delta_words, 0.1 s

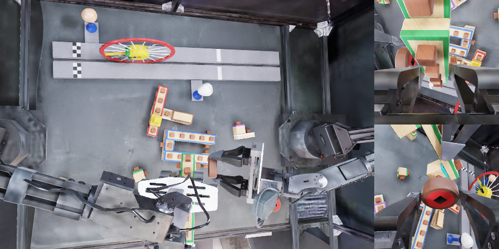R 237 612 -54, -86 50 13, -17 -51 84, 51. L 165 595 -69, 43 89 16, -90 43 5, 32. Camera 870, 27 96 7, 96 -27 0

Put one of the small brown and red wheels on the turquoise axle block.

R left 1 down 5 tipaway 6 ccw 2 close 42 L close 32
